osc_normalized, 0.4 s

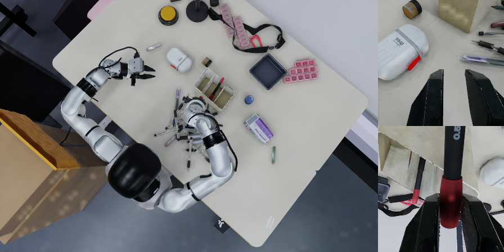R 323 15 183, 43 15 -89, -36 93 -2, 15. L 300 226 133, 55 -66 -51, -77 -64 1, 17. Camera 138 -98 1328, 8 8 -99, 63 -77 -1

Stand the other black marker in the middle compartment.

[0.378, 0.037, 0.242, 0.138, -0.419, -0.037, 1.00, 0.000, 0.000, 0.000, 0.000, 0.000, 0.000, 0.60]
